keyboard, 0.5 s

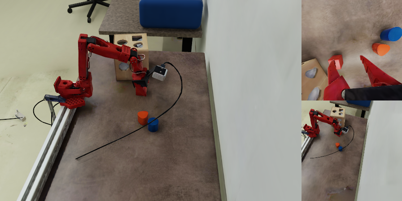R -23 661 787, 23 97 0, -19 4 -98, 57. Camera 728, 0 67 74, 100 1 0

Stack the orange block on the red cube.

> a1 r1 s60 k3 q3 j7
